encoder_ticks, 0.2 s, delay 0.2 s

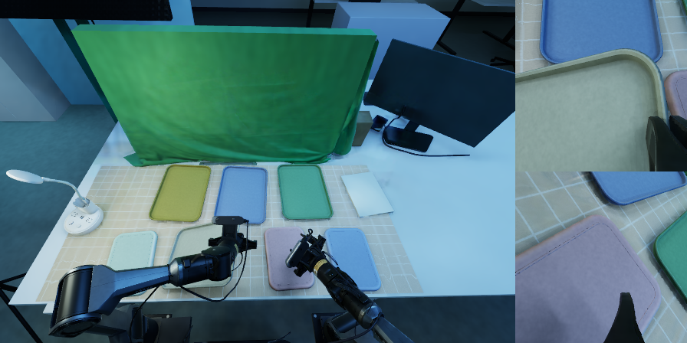R joints 23 55 -12 -16 -2 -23, 238 -195 119, 73 31 -60, 65 -57 50, 58. L joints -72 90 -62 45 52 -88, 245 16 171, 62 -12 -78, -8 -99 9, 8. Camera -43 -36 870, 63 -2 -78, 0 -100 2
2307,2671,1915,1864,2022,1781,58,1231,3067,1346,2562,2645,1044,8

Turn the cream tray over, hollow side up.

2288,2724,1852,2029,2134,1727,57,1216,3174,1349,2626,2614,931,0
